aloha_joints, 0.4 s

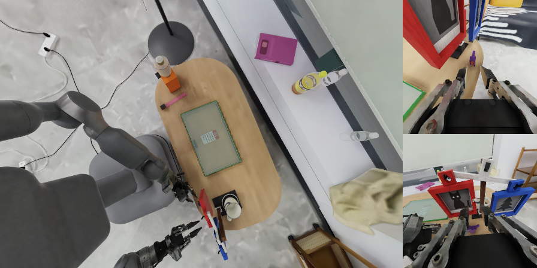R joints -116 55 16 108 22 25 26, 260 -285 182, 93 -1 -37, -2 -100 -1, 29. L joints 52 -72 42 -78 -10 2 4, 262 -212 60, 30 -81 -50, -94 -35 0, 31. Camera 411 54 841, 2 6 -100, 93 -37 0
[0.915, -1.260, 0.741, -1.357, -0.182, 0.030, 0.063, 0.36, -2.024, 0.965, 0.283, 1.887, 0.382, 0.445, 0.453, 0.33]

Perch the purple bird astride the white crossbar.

[0.911, -1.288, 0.743, -1.322, -0.180, 0.024, 0.057, 0.36, -2.024, 0.965, 0.283, 1.887, 0.382, 0.445, 0.453, 0.34]
